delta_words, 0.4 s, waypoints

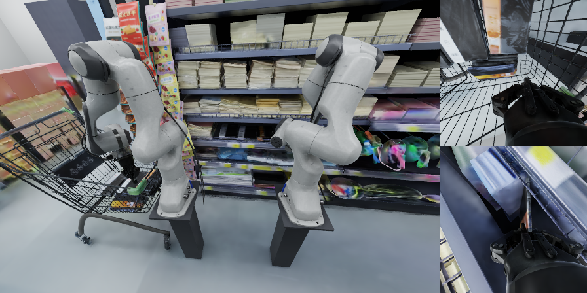R 472 620 1003, 54 30 78, -56 82 8, 9. L -543 690 638, 19 92 -35, 93 -28 -23, 1. Camera 689, -3 58 81, 100 6 0

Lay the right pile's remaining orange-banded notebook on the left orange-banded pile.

R right 1 up 3 away 2 tipaway 0 close 8 L right 0 open 1
